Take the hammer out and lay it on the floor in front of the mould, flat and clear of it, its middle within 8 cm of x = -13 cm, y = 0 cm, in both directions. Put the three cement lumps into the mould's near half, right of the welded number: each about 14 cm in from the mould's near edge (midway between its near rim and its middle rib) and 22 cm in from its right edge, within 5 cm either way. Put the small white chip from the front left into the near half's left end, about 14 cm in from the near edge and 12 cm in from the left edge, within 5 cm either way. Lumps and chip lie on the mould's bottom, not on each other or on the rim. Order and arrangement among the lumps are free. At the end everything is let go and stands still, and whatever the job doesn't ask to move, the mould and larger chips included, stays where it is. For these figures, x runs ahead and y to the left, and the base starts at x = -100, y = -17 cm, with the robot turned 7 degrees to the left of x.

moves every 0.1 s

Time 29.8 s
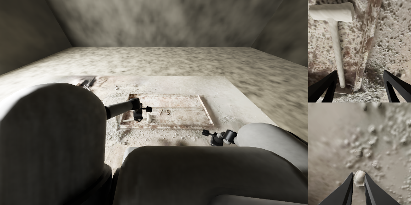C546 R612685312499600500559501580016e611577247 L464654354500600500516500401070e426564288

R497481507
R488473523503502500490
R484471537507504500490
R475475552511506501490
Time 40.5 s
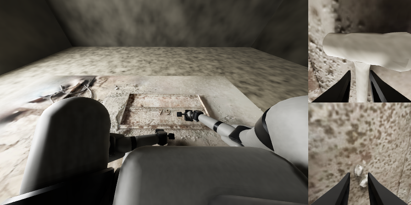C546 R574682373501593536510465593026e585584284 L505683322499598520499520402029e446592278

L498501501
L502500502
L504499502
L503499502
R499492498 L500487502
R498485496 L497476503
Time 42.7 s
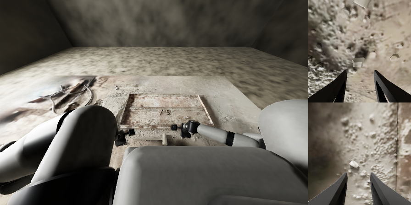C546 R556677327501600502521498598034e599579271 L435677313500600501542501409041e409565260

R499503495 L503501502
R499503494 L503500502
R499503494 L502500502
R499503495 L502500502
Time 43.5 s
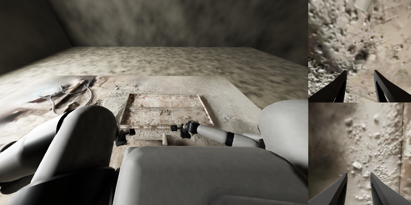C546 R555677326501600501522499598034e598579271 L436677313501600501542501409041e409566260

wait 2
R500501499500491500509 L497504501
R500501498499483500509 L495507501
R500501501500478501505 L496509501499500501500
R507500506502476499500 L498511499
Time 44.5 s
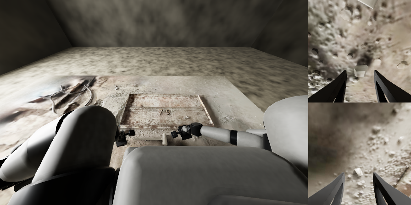C546 R554680325499600500474500597042e600574274 L434683314501600501542500409041e411570261

R501511501500495500500 L499507500
R499511501 L500506500
R495508503 L500505499
R497507502 L500504499
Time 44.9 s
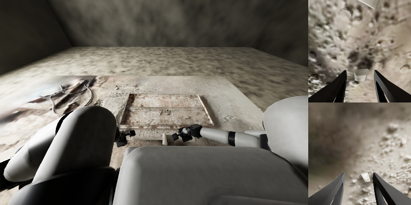C546 R556685322502600497470503595042e599576274 L434685314501600501542500409041e412571261

R497502506502499501460 L499502499500500500460
R498500506502499501460 L499501500500500500460
R498500503501500501472 L499501500500500500474
R499500502501500501492 L499501499500500501480
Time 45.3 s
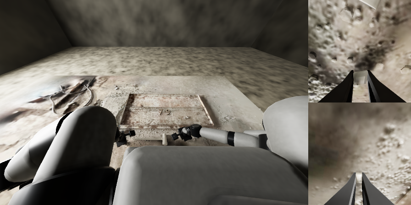C546 R556685323501600498470503595008e598576274 L434685314501600501542500409020e412571261

R499500503501500501492 L499501499500500501480
R499500503501500501492 L500501499499501500480
R500500502
hold
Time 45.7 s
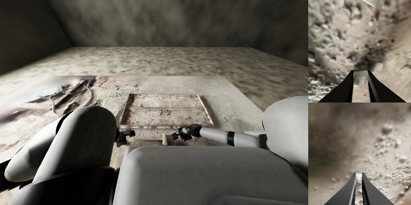C546 R555685324501600499470502595008e599576274 L434685314501600500542500409020e412571261

hold
hold
R501490504 L501489505
R503480506 L501478510501500500490
R512471521504507501492 L503470530506496499490
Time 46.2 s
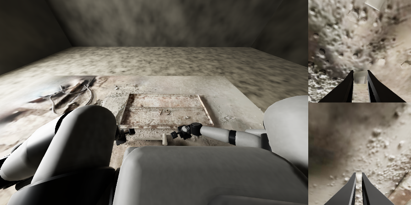C546 R554681326498600500471499596008e600574274 L434680317501600501543501410020e412570262

R527469534508514501492 L507469546510493498490
R537476545511520502492 L509475561514492498490
R537482549512521503492 L514480570516491497490
R536492548511522503492 L517490569515491496490
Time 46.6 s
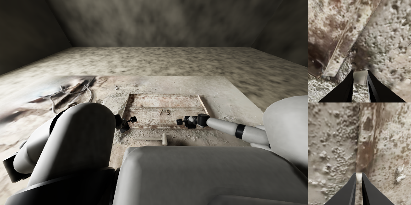C546 R567670347496598518497482598008e603571274 L438671341503598520553515417020e415573266

R536501543509523503492 L512497565514490497490
R534507542509522504492 L513500565515491497490
R522509543510520505492 L515502565515492497490
R518514535509517505492 L515506558513492497490
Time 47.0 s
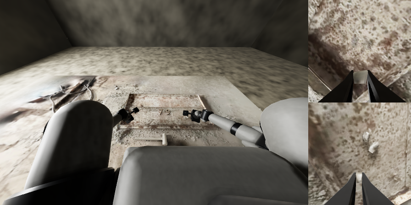C546 R584671365500594533529468590008e598578276 L441672366502592539564529429020e427583274

R512517528508514505492 L514509551512493497490
R506519520505510504492 L512512539510495498490
R503519516503507503492 L509513529508496499490
R499514511502503502492 L506511518504498499490
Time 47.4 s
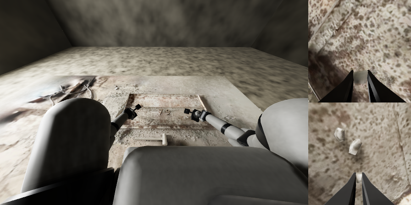C546 R589679372501592539543464583008e590584279 L445678380501587549570535437020e440589282

R497510506 L504508511
R496505505 L502505508
R499503504 L500504505
R499500505501500500514 L501502503501500500514
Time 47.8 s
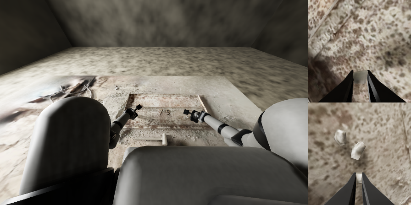C546 R588682373501592539543464583009e587586281 L445681382501587550570535438021e444589285

R499499504501500499513 L500499503501500500513
R498498504501500499510 L499498503501500500511
R499498503 L499498502
R498498502 L498498502
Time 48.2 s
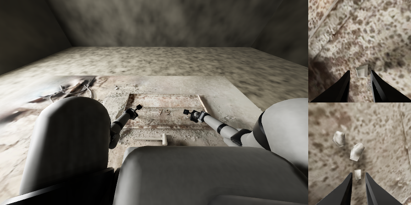C546 R588682373501592540543464583019e586586281 L446681382501587550570535438031e444589286

R499498502 L499499502
R500499502
hold
hold
hold
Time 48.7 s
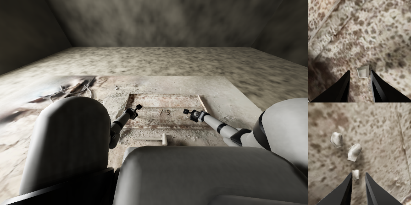C546 R588682374501592540543463582019e587586281 L446680382501586550570535438031e443589285

hold
R500492499 L499491499
R500482498 L499482498
R500470493 L499469494
R508465484 L500465486
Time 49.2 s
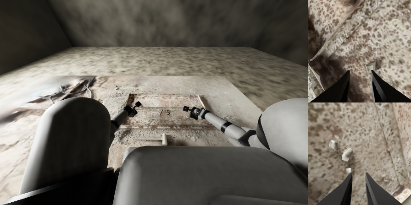C546 R586670375501590543543461581019e593582278 L445669383501585552570537439031e437587282

R507465478 L499466480
R505469475497499500500 L497470476
R505477476497499500500 L498478477
R505482479 L500483480
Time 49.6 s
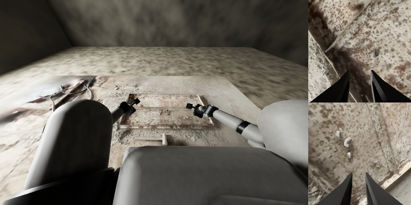C546 R587656369501590543543461581019e603574272 L444655376500585552570537439031e426583275

R503489484 L500490484
R502493488 L501493489
R501499491 L501499492
R501503494 L501501496
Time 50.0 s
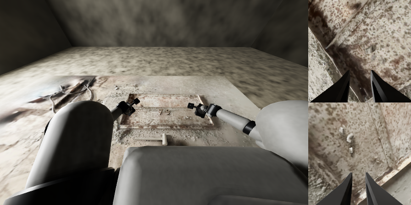C546 R587652366501591542542461582019e607571269 L445652373501586552569537438031e423582273

R500505495 L501503496
R500504496 L501503496
R500504496 L501503496
R500504496 L501503497
R500504496 L501502498
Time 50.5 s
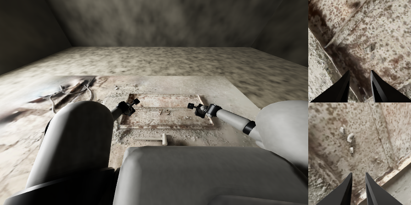C546 R587653366501591542542461582019e607571269 L445653373501586551570536438031e423582272

R500503497 L501501499
R500502498
hold
hold
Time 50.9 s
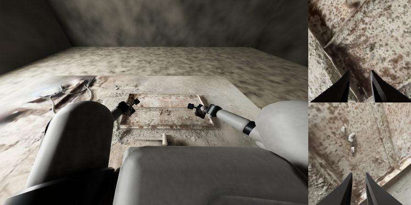C546 R587653365501591542542462582019e607571269 L445653373501586551570536438031e423582272

hold
hold
hold
hold
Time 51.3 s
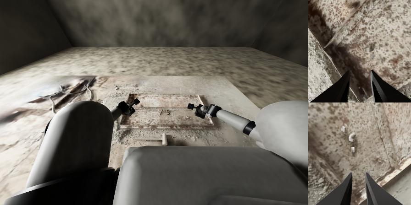C546 R587653365501591541542462582019e607571269 L445653373501586551570536438031e423582272

hold
hold
hold
hold
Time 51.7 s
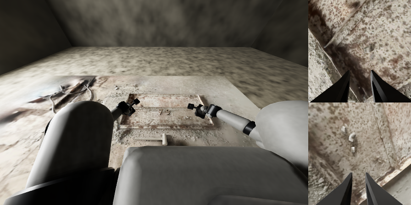C546 R587653365501591541542462582019e607571269 L445653373501586551570536438031e423582272

hold
hold
hold
hold
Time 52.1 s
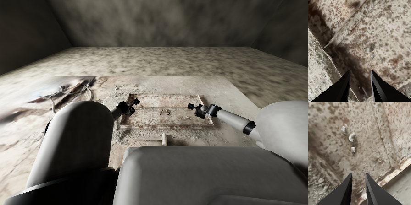C546 R587653365501591541542462582019e607571269 L445653373501586551570536438031e423582272

done
